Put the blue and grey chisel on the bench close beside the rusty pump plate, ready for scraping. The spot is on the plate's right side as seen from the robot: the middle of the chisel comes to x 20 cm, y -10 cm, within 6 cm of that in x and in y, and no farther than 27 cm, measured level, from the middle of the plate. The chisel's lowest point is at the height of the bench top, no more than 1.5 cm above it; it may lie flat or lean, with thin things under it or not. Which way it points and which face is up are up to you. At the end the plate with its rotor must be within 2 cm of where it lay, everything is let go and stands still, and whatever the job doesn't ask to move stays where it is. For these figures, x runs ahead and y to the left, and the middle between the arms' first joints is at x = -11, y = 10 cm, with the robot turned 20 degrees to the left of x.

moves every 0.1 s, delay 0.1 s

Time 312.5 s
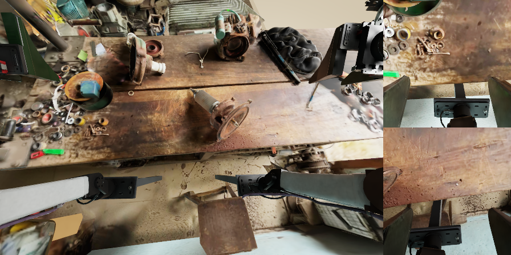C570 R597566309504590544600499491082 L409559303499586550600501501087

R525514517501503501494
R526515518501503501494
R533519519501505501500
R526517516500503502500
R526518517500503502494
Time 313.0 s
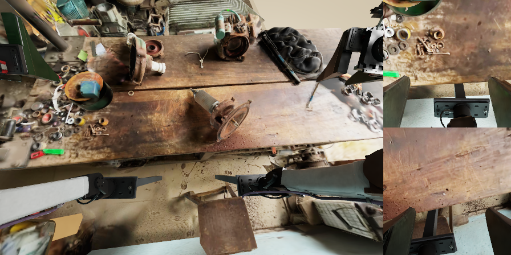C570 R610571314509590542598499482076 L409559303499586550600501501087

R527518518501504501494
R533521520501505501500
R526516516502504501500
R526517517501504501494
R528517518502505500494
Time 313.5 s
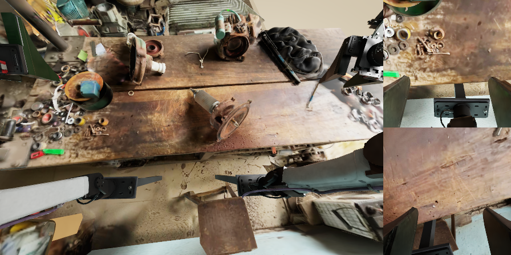C570 R621579319511591539597499475069 L409559303499586550600501501087

R534521520501506500500
R528515517502505500500
R530514517502506499494
R531513518503507499494
R537517521502509498500
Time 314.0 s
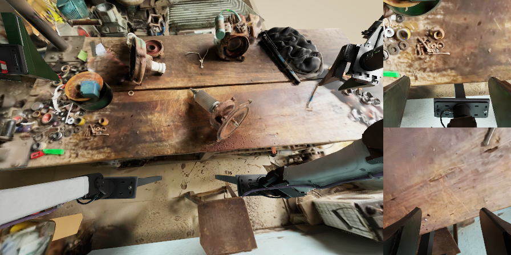C570 R630588324512592537595500469061 L409559303499586550600501501087

R530515516502508499500
R529517516501508499494
R531517516502509499494
R537521518502511498500
R531518513501510499500
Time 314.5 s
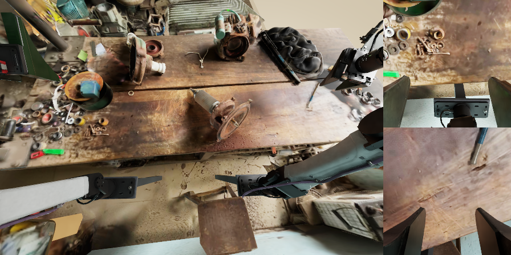C570 R640597329515592536593500462054 L409559303499586550600501501087

R530520513500510499494
R530520515501510498494
R535524518501511498500
R528521512500509498500
R528523512500510498494
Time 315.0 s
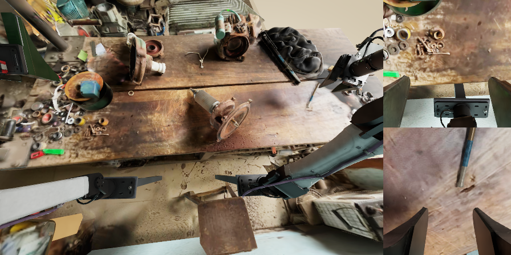C570 R650607334518593533589499454048 L409559303499586550600501501087

R526522511500510498494
R527522514501510498500
R525523511501510499500
R520517506500508499500
R517513505500507499500
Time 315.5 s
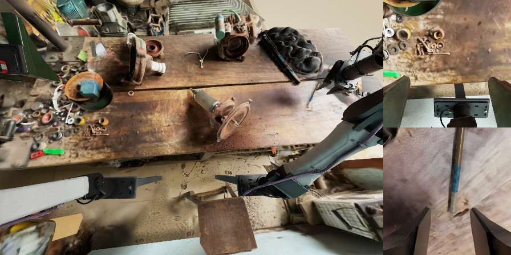C570 R657616338520593530585499447043 L409559303499586550600501501087

R515510506501506498500
R513510506501505499500
R512512504500505499500
R512512504500505499500
R512512503500505499500
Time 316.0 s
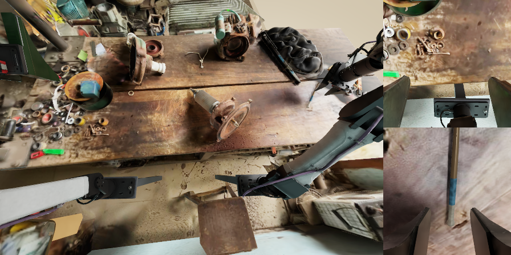C570 R660620340522593530583498445043 L409559303499586550600501501087

R512510503501505499500
R512509503501504499500
R511506503501504499500
R510505502500504499500
R509504501500504499500
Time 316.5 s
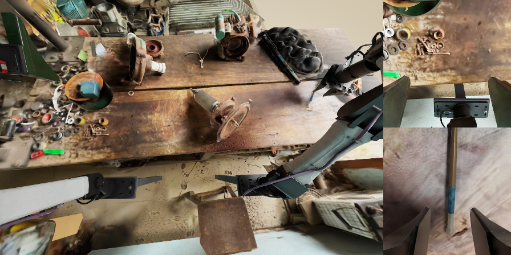C570 R661623341522593530583498444043 L409559303499586550600501501087

R508503500500503499500
R507503499500503499500
R506503499500503499500
R506503499500503500500
R506504498499503500500
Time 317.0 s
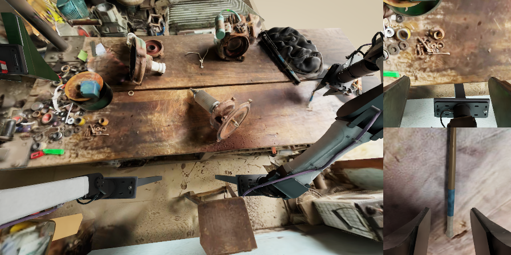C570 R662623342523593530582498443043 L409559303499586550600501501087

R506504498499503500500
R506504498499503500500
R506504498499503500500
R506504498499503500500
R506504498499503500500
R504504497499503500500
R502503496
R500501498
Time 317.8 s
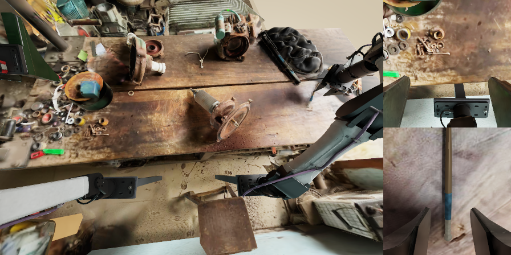C570 R663624342524592530581498442043 L409559303499586550600501501087

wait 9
R498507499499500501500
R498513500498499502500
R498519501497499503500
R499524502497499503500
R500517503
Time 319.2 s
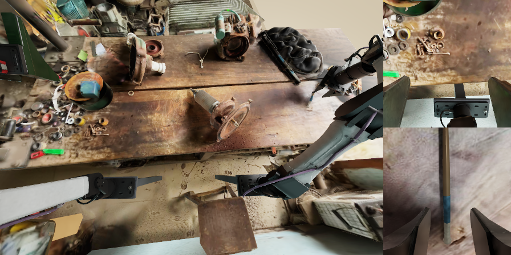C570 R663627341523593528581497441043 L409559303499586550600501501087

R500509504
R502504506
R503501506
R503504507
R503505507
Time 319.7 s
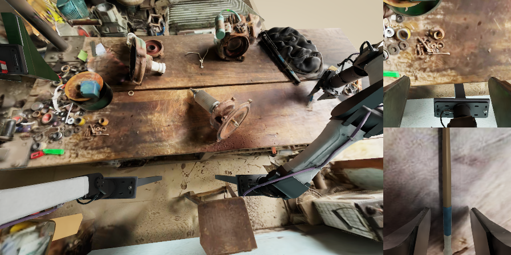C570 R663632341521594525581498441043 L409559303499586550600501501087

R504505508502499499495
R504505508502499499495
R504506508502499499495
R502508506
R502509505501499499463
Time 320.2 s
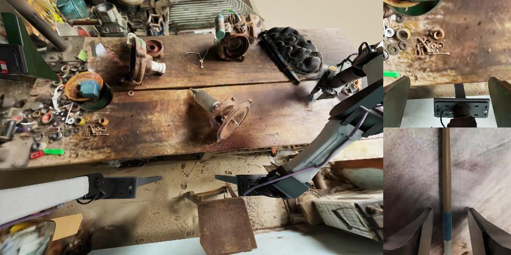C570 R664633342521594526581498441037 L409559303499586550600501501087

R502510505501499499464
R501510504501499500481
R501509504501499500490
R501509503501499500490
R501509504501499500490
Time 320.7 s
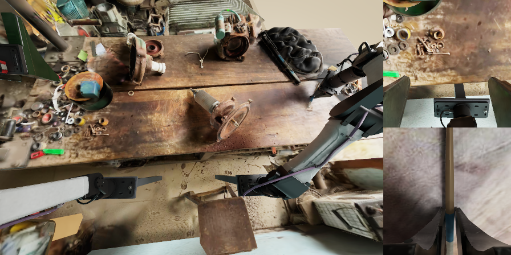C570 R664633342522594526581498441011 L409559303499586550600501501087

R501510503
R501509504
R501509504
R501509504
R501509504
R501510503
R501509503
R501509503
R501509503
R501509503
R501509503
R499496503
R498483502
R491472498501493500490
R485461495501486501490
R477457490501482501490
R470451486501479502490
R474451489503483501490
R483454496504488500490
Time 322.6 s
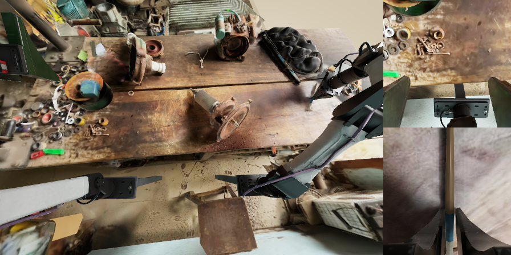C570 R661632339517595525587498450011 L409559303499586550600501501087

R488459501505492499490
R489463501504494499490
R489464501504495499490
R489464501504495499490
R489464501504495500490
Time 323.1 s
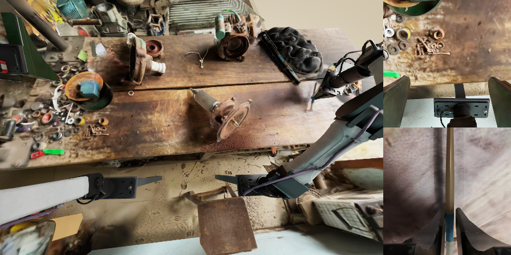C570 R659630338516595526589498454011 L409559303499586550600501501087

R490463501505495499490
R490463502505495499490
R490463501505495499490
R491462503505495499490
R491461503505495499490
R491461503505496499490
R491461503505496499490
R491461503505496499490
R491461503505496499490
R491461503505496499490
R493462504506496498490
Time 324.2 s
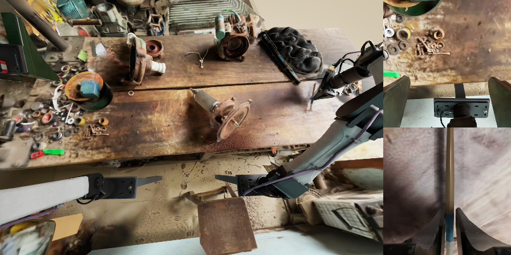C570 R659630338515595526589499455011 L409559303499586550600501501087

R495466504505497498490
R497476504504498498490
R498488503
R498493502
R499494502
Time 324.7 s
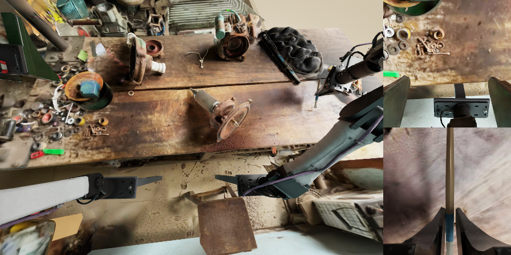C570 R657622338515594529590499457011 L409559303499586550600501501087

R499493502
R499493502
R486491495
R473489488501498499490
R475488489
R476485494505498497490
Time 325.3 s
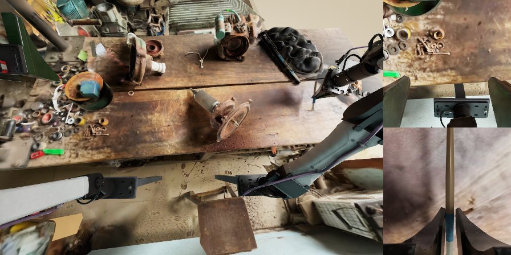C570 R651622334512596526591500458011 L409559303499586550600501501087

R478487495506499496490
R471492487504500497490
R467492487504500497490
R467491489505501497490
R468492489505502497490
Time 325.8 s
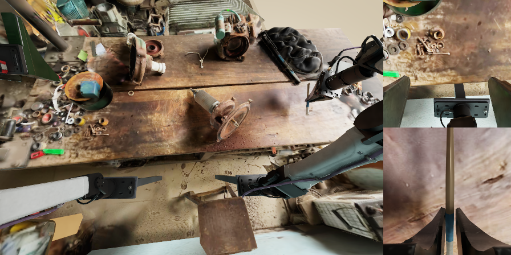C570 R637619327510596527593500463011 L409559303499586550600501501087

R470494488505503497490
R469496486504503497490
R469497485504503497490
R469498485503503497490
R469499485503504496490
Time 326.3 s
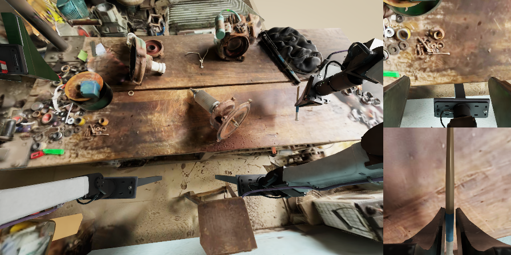C570 R620616319509595530594502466011 L409559303499586550600501501087

R470501485503504496490
R470503483503504496490
R471504483502505497490
R471505484502505497490
R471507484502505497490
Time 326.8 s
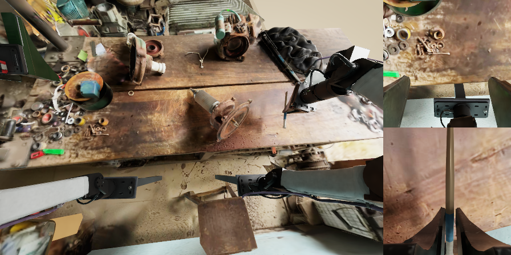C570 R604616311508595531595502469011 L409559303499586550600501501087

R470509483502505496490
R471510483502505496490
R472514484503506497490
R473518485503506497490
R476520486503507497490
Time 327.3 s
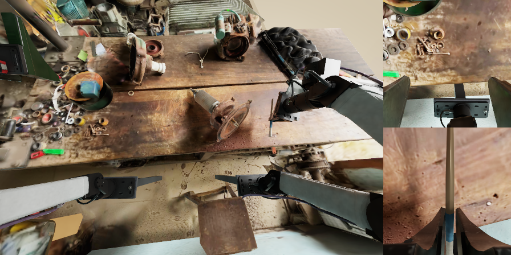C570 R588619302507595531596502472011 L409559303499586550600501501087

R486515494503507497490
R493517499503507496490
R497518502504507496490
R496521500503506496490
R497519500503506497490
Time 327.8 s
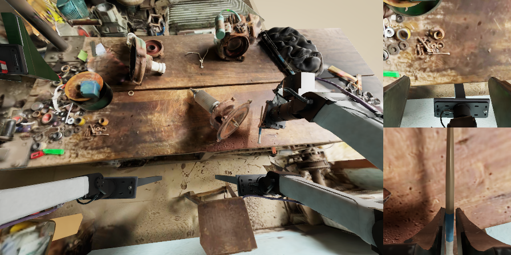C570 R580625297507595530596501472011 L409559303499586550600501501087

R501516504504506497490
R505514507504506497490
R506514507504505497490
R506512506503505496490
R506514504502504496490
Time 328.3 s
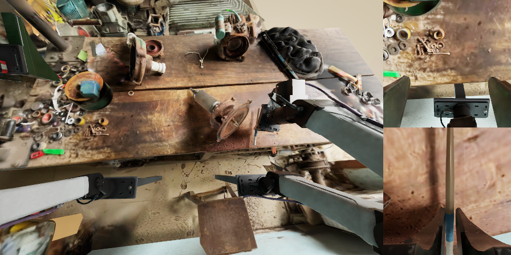C570 R578629296507595532596502471011 L409559303499586550600501501087

R506515503501504496490
R506515503501504497490
R506515502500504497490
R506514502500504497490
R506512502500504497490
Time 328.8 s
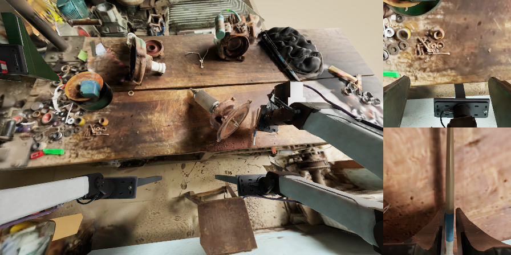C570 R578631297508594533595502470011 L409559303499586550600501501087

R506511501500504497490
R506510501499504497490
R506511500499504497490
R506510500499504497490
R506510500499504497490
R506510500499504497490
R506510500499504497490
R506510500499504497490
R506510500499504497490
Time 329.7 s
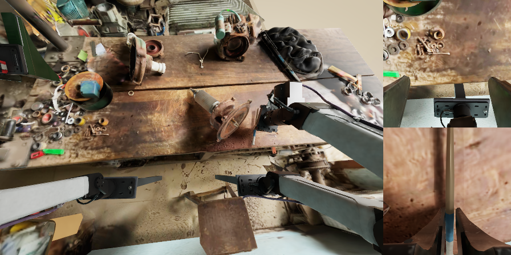C570 R578632297508594533595502470011 L409559303499586550600501501087

R505509500499504497490
R504505501500503498490
R503503501
R503503501
R503503501501502498535
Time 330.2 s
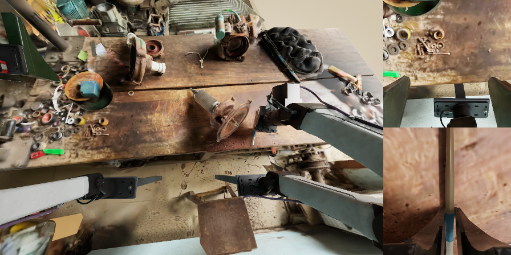C570 R579633297510594532595501468011 L409559303499586550600501501087

R503503501501501498535
R503503501500501498528
R502503497
R502503497
R501503497
